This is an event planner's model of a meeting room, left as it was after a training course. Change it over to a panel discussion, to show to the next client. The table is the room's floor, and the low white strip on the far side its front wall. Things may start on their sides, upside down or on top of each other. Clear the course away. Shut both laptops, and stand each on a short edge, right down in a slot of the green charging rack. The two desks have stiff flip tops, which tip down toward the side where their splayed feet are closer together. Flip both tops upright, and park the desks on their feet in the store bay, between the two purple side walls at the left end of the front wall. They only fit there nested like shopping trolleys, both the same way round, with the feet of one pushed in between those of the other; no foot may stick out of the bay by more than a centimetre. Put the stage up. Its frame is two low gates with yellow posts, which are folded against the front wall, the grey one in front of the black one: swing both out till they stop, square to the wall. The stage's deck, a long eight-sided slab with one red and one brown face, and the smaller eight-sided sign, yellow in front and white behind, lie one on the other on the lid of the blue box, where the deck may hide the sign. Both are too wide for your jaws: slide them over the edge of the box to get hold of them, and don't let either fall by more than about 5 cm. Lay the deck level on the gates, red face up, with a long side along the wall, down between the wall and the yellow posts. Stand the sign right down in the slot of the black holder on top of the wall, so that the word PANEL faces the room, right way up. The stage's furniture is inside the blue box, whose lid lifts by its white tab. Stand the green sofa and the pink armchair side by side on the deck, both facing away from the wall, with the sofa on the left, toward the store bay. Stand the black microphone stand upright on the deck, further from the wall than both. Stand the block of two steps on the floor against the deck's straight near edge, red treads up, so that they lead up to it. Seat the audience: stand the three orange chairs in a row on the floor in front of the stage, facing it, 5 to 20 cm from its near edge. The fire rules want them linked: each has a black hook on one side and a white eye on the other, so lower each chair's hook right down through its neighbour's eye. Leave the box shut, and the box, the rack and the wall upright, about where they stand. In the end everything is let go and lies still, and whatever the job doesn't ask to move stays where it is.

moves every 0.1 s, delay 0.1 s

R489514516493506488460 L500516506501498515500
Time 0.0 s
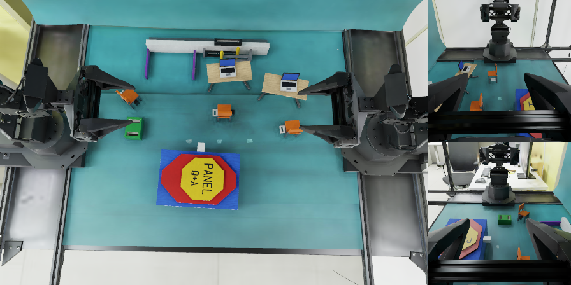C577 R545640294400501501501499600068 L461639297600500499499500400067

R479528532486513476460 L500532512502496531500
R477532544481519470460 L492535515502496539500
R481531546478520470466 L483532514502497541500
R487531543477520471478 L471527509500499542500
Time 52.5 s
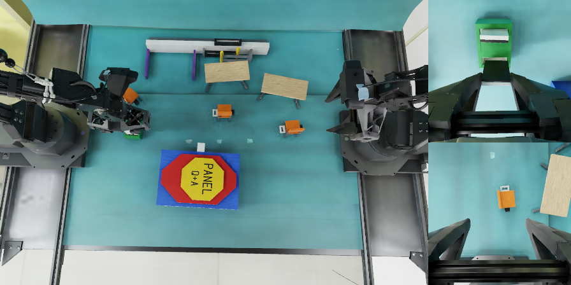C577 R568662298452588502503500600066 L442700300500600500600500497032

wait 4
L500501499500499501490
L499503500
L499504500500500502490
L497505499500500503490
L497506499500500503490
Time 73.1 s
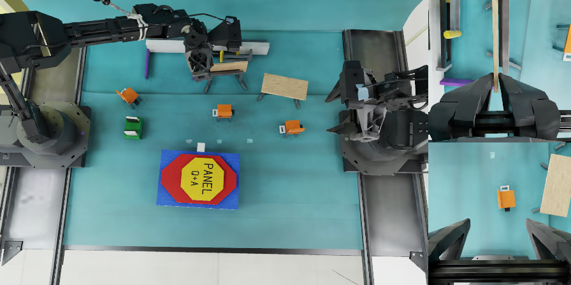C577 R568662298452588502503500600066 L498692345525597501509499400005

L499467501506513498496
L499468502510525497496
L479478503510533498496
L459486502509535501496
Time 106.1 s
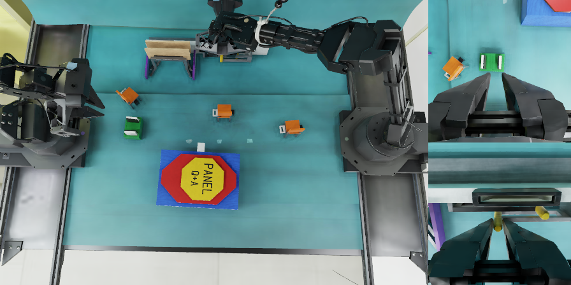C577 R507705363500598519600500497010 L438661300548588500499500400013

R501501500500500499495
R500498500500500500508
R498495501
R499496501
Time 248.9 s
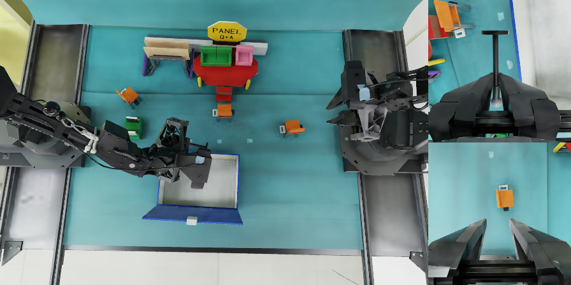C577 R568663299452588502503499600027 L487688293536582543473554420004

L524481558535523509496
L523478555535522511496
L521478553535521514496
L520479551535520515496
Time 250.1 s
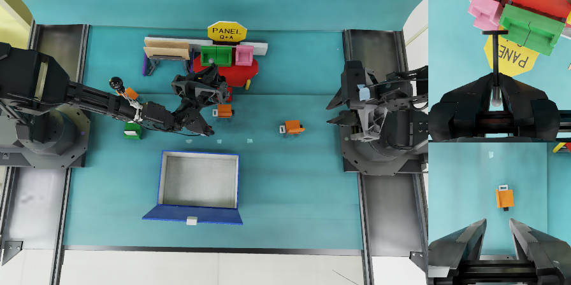C577 R568663299452588502503499600027 L505682341547530583412528540004

L507519516518509519496
L503506507509504508496
L502499501503501502496
L501498499
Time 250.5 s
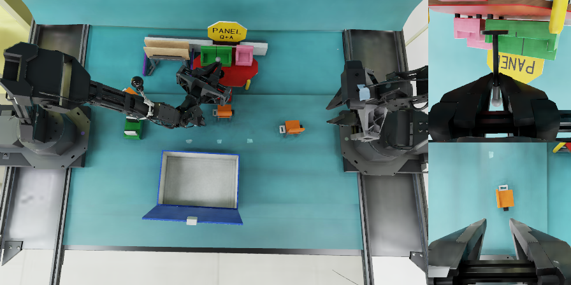C577 R568663299452588502503499600027 L506688345549526583413507549004

L501498499
L501496499
L501497499
L501498498
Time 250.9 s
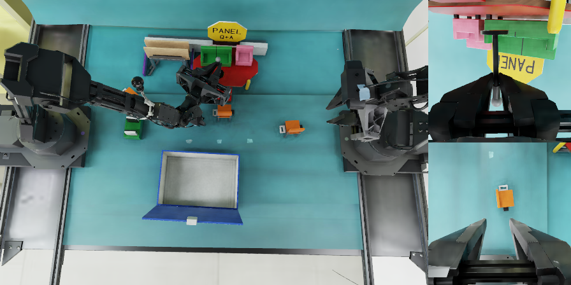C577 R568663299452588502503499600027 L506688345548526584413506549004

L501498499
L501498499
L501498499
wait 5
L500505500501502502496
L500509500502503504496
L499513500503503505496
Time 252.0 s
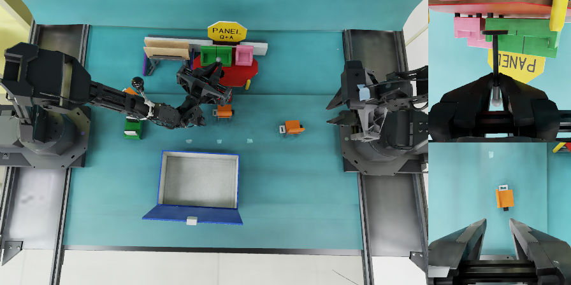C577 R568663299452588502503499600027 L507687345550525583414505550004

L497516501502503506496
L496516501502502506496
L496516501501501504496
L497517502
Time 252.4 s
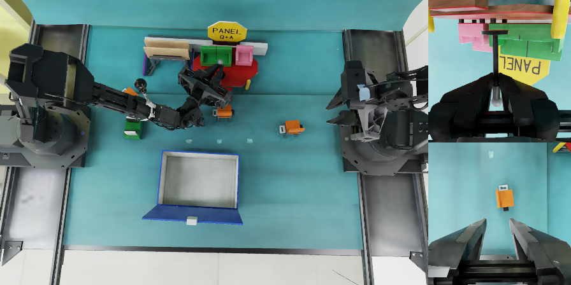C577 R568663299452588502503499600027 L507690344551524582415501553004

L497513502
L497508503
L496504503500500500496
L497504503
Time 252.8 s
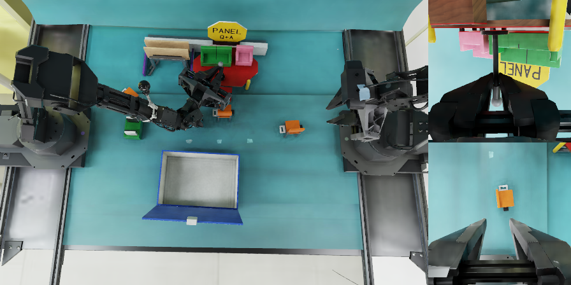C577 R568663299452588502503499600027 L507691344551525582415500553004

L496504503
L495505503
L495505503
L495505503
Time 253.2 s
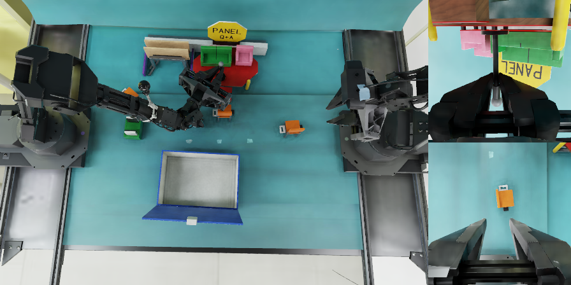C577 R568663299452588502503499600027 L508691344552524582415500553004

L495505503
L497504503
L498503502
L499501501
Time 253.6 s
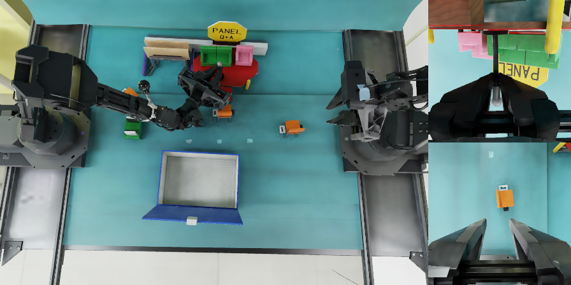C577 R568663299452588502503499600027 L507692345551525582415500553004

hold
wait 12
L500500500500500500522
L499501501500500500522
L500500500500500500516
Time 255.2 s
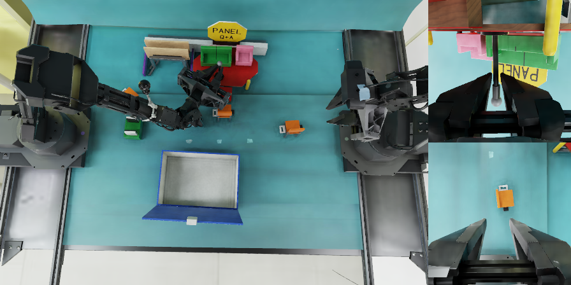C577 R568663299452588502503499600027 L506692345551525582415500553023

hold
hold
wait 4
L494497491
L489493482
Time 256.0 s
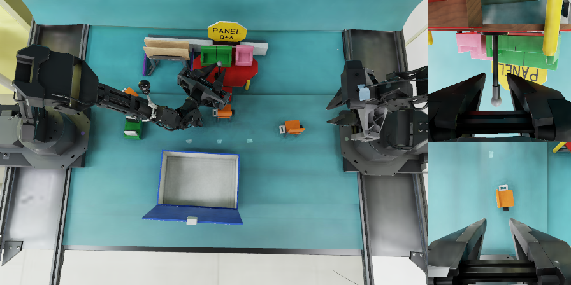C577 R568663299452588502503499600027 L506693345550525583415499552025

L485480473499500496500
L485466469498500492500
L487447475494498482509
L490431482490497473509
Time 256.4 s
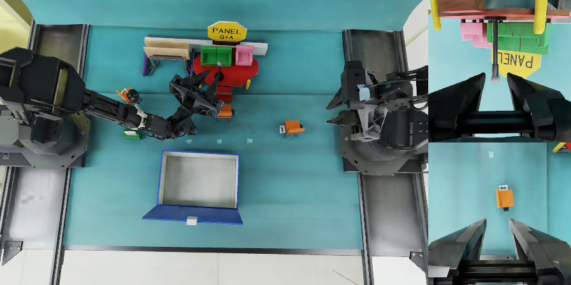C577 R568663299452588502503499600027 L501686337551524582415504552027

L492422485488497466506
L491422484487498464500
L491424479486499463500
L491425474485501462500
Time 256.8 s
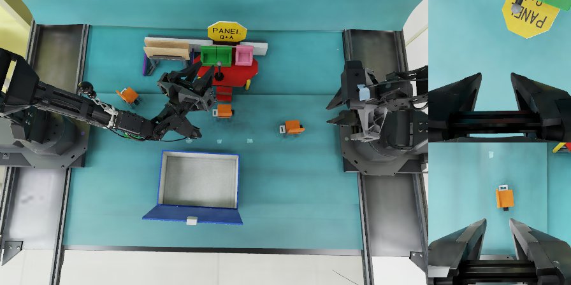C577 R568663299452588502503499600027 L498661331556515582422544545034

L491429471484502461500
L491431470483503460500
L492434469481504461500
L492436467480505461500
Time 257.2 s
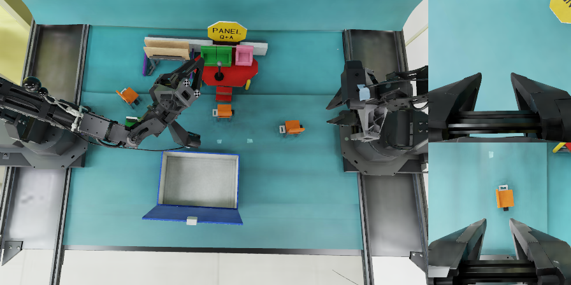C577 R568663299452588502503499600027 L494639321562504579452581533034

L492441466479506462500
L492446465478507463500
L491451464476509465500
L491454462474510466500
